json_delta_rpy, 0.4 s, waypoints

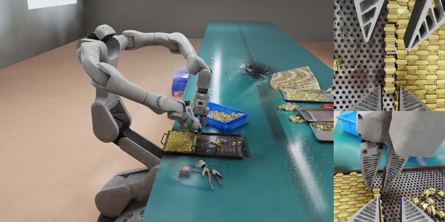R 531 -49 98, 7 79 -61, 99 0 12, 30. L 509 36 43, -11 -3 -99, -97 -19 11, 24. Camera 949 -1673 815, -32 88 -34, 94 34 0

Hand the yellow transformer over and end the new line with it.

{"right": {"position": {"x": 0.2, "y": 0.0, "z": 0.1}, "rotation": {"roll": 0.1, "pitch": 0.0, "yaw": 0.4}}, "left": {"position": {"x": -3.4, "y": 0.3, "z": 34.5}, "rotation": {"roll": -10.7, "pitch": -7.8, "yaw": 1.5}, "grip": 0.50}}
